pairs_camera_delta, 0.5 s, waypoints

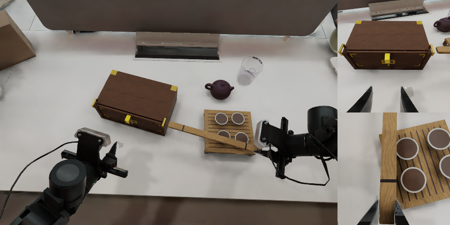R 271 109 654, -56 20 81, 30 -86 42, 20. L -163 87 588, 25 -52 82, 95 27 -13, 31. Camera 750, 0 -44 -90

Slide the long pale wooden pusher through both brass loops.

R: position x=-12 y=-3 z=+4 rotation rx=+0.1 ry=-0.1 rz=+0.0 grip=-20 | L: rotation rx=+0.0 ry=-0.2 rz=-0.1 grip=+1
